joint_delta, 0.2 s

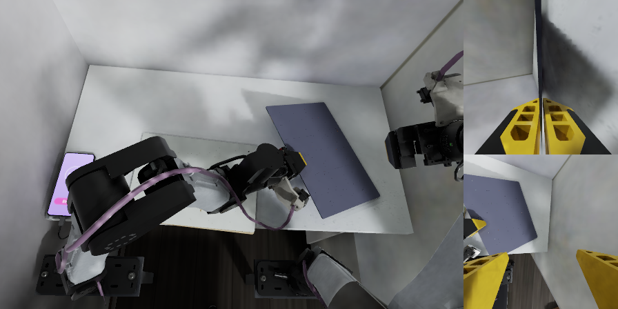R joints -35 71 90 -80 0 -45, 211 -380 296, 40 -28 -87, 10 -93 34, 94. L joints -60 117 53 44 3 92, 258 -228 74, 42 -84 -35, -14 32 -94, 2. Camera -8 -7 695, 41 -8 -91, 2 -100 10

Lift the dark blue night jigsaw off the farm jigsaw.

L509534514578537497498
